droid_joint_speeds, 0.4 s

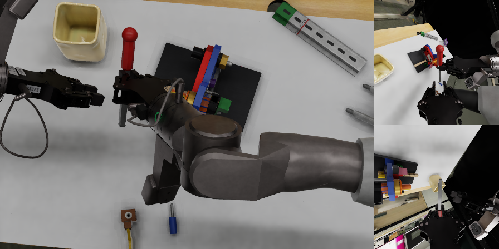R joints 65 25 -94 -112 -63 1 56, 391 109 232, 53 50 -68, -27 86 42, 10. L joints -23 68 39 -103 -77 52 -36, 358 161 226, 7 -81 -58, -54 -51 66, 23. Camera 149 -7 1087, 20 2 -98, 10 -99 0

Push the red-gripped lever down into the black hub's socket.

[0.00, 0.00, 0.00, 0.00, 0.00, 0.00, 0.00, 1.00, -0.09, 0.01, 0.12, -0.01, -0.07, -0.04, 0.05, 0.65]
